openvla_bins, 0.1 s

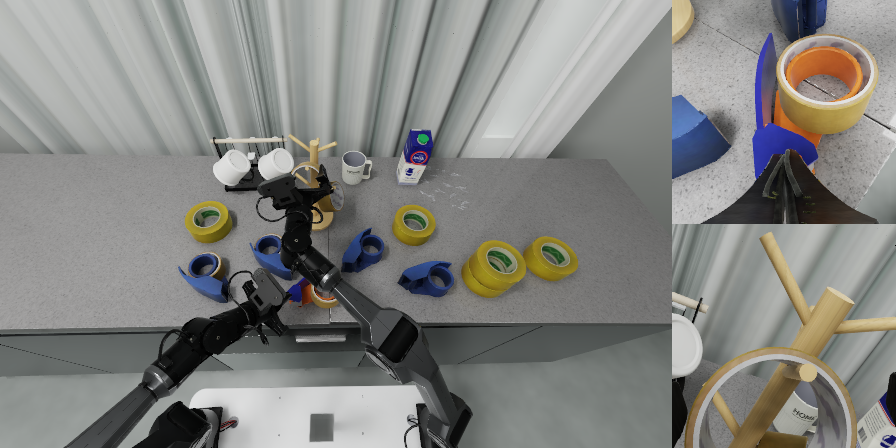R -80 -118 710, 4 -79 61, 90 -23 -36, 99. L -125 181 707, 49 -9 87, 67 68 -31, 0. Camera 783, 4 -57 -82

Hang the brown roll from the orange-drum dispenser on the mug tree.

127 137 125 122 128 125 255 128 128 128 128 128 128 0
